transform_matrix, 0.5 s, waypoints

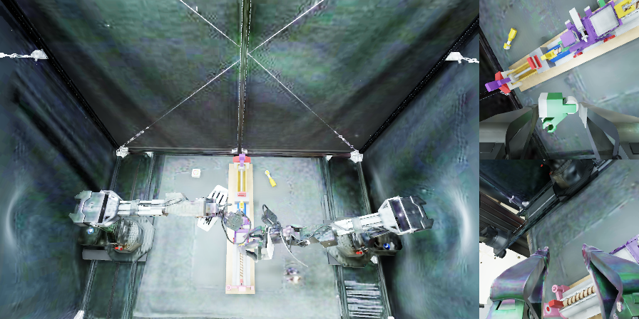R -44 -23 235, -4 94 -35, 78 -19 -60, 34. L 77 78 265, 29 -21 -93, -83 43 -35, 45. Camera -208 17 1216, 45 -1 -89, 2 -100 2
right matrix: 0.627 0.778 -0.042 -0.044 0.294 -0.187 0.937 -0.023 0.721 -0.600 -0.346 0.235; gripper: 0.034
left matrix: -0.473 -0.831 0.293 0.077 -0.880 0.429 -0.205 0.078 0.045 -0.355 -0.934 0.265; gripper: 0.045

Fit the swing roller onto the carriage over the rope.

right matrix: 0.674 0.737 -0.045 -0.054 0.247 -0.167 0.955 -0.022 0.696 -0.655 -0.295 0.232
left matrix: -0.402 -0.850 0.341 0.043 -0.914 0.354 -0.198 0.073 0.047 -0.391 -0.919 0.260; gripper: 0.000
